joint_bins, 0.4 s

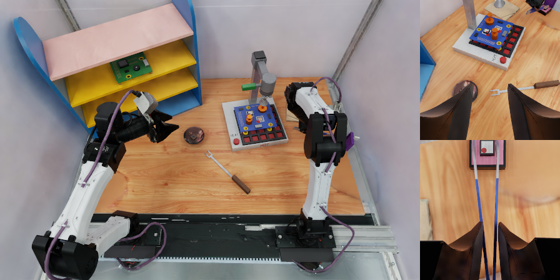R joints 2 126 103 -79 47 109, 397 -392 84, -12 -73 -68, -98 19 -3, 19. L joints -9 56 55 -13 46 9, 284 144 318, 57 -80 -18, -82 -58 1, 42. Camera -180 -12 966, 52 4 -85, 2 -100 -4

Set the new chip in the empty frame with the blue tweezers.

128 128 128 128 128 128 46 128 128 128 128 128 128 119
